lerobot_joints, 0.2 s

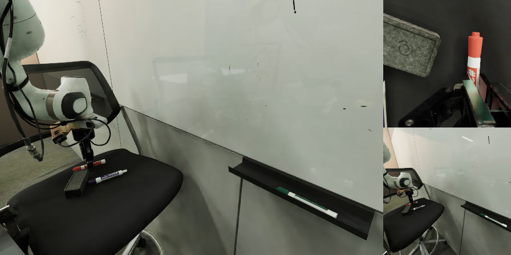R joints 37 55 -1 -99 4 155 53, 507 382 -131, -1 3 -100, 34 94 3, 18. Camera 168 -373 310, 75 54 -37, 58 -81 -1
{"j1.pos": 37.1, "j2.pos": 54.8, "j3.pos": -0.8, "j4.pos": -99.5, "j5.pos": 3.6, "j6.pos": 155.0, "j7.pos": 53.1, "grip.pos": 20}

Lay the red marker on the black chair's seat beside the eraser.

{"j1.pos": 39.6, "j2.pos": 54.9, "j3.pos": -2.8, "j4.pos": -98.1, "j5.pos": 2.7, "j6.pos": 152.8, "j7.pos": 56.2, "grip.pos": 0}
